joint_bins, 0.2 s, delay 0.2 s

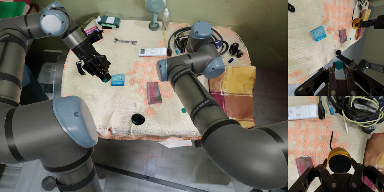R joints -70 -127 -79 -64 90 16, 710 -137 61, 0 0 -100, 7 -100 0, 84. L joints -71 -127 -64 -118 66 43, 610 209 171, -42 -57 -71, -11 -74 66, 31. Camera 149 11 948, 45 4 -89, 9 -100 0

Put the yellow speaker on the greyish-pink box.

143 133 122 128 128 143 128 128 128 128 128 128 128 1
